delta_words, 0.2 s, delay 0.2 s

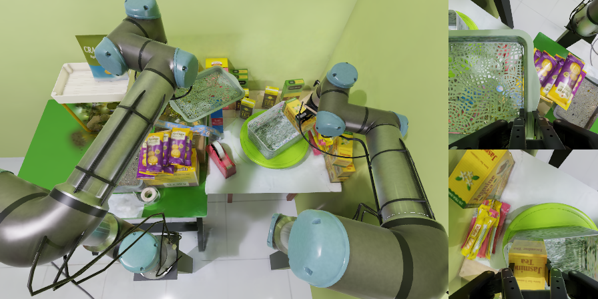R 316 772 554, -2 98 22, -88 9 -46, 45. L -188 630 550, 1 100 0, -82 1 -57, 13. Camera 1013, 0 88 48, 100 1 0

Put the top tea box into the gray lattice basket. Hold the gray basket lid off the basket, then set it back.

R left 32 down 6 away 16 tipaway 1 ccw 7 tipleft 1 close 9 L tipaway 0 close 13
